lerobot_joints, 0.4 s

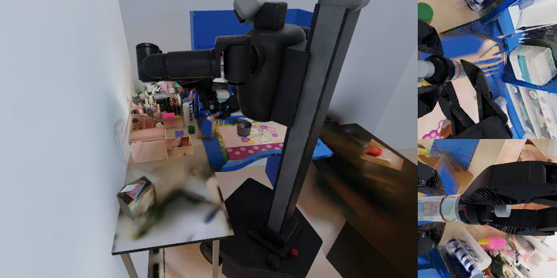R joints -8 -62 59 -136 -11 34 -12, 340 -81 116, 64 50 -58, 77 -43 47, 38. L joints -91 39 -113 -125 96 32 25, 325 -44 171, 20 -55 -81, -93 -37 3, 42. Camera -418 845 795, 54 -61 -58, -75 -66 0
{"right_j1.pos": -8.3, "right_j2.pos": -62.0, "right_j3.pos": 58.8, "right_j4.pos": -136.0, "right_j5.pos": -11.4, "right_j6.pos": 34.3, "right_j7.pos": -12.3, "right_grip.pos": 41, "left_j1.pos": -91.2, "left_j2.pos": 39.2, "left_j3.pos": -113.2, "left_j4.pos": -125.2, "left_j5.pos": 95.9, "left_j6.pos": 31.8, "left_j7.pos": 25.0, "left_grip.pos": 45}

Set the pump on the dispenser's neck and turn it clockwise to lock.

{"right_j1.pos": -8.3, "right_j2.pos": -62.0, "right_j3.pos": 58.9, "right_j4.pos": -135.9, "right_j5.pos": -11.3, "right_j6.pos": 33.7, "right_j7.pos": -12.2, "right_grip.pos": 0, "left_j1.pos": -94.5, "left_j2.pos": 36.7, "left_j3.pos": -115.5, "left_j4.pos": -126.6, "left_j5.pos": 85.2, "left_j6.pos": 35.5, "left_j7.pos": 20.0, "left_grip.pos": 0}
